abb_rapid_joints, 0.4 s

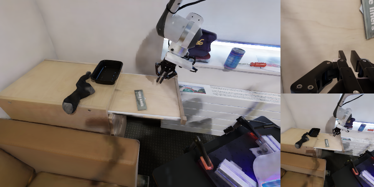R joints 13 38 -13 -116 57 143 -19, 577 44 28, 4 37 -93, 49 80 34, 18. Camera 67 422 480, 67 -34 -66, -42 -91 5
MoveAbsJ [13.0,38.3,-13.5,-115.9,56.5,143.0,-18.6], vmax, fine, tool0;
g_MoveTo 18.2;

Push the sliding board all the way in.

MoveAbsJ [5.1,33.8,-13.3,-124.9,60.9,140.3,-31.8], vmax, fine, tool0;
g_MoveTo 18.3;
